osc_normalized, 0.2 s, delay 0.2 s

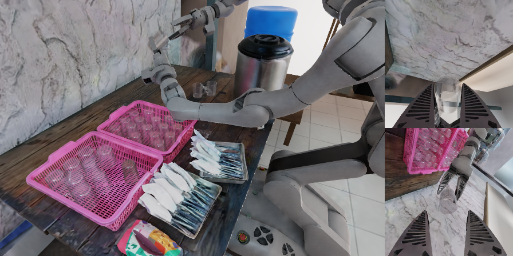R 706 -151 450, 51 83 -24, -48 51 72, 101. L 745 -47 403, 66 -68 32, 3 46 89, 69. Camera 150 787 681, 35 -72 -60, -90 -43 0

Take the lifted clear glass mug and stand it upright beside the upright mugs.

[0.053, 0.124, -0.053, 0.000, 0.000, 0.000, -0.70, 0.000, 0.000, 0.000, 0.000, 0.000, 0.000, -0.04]
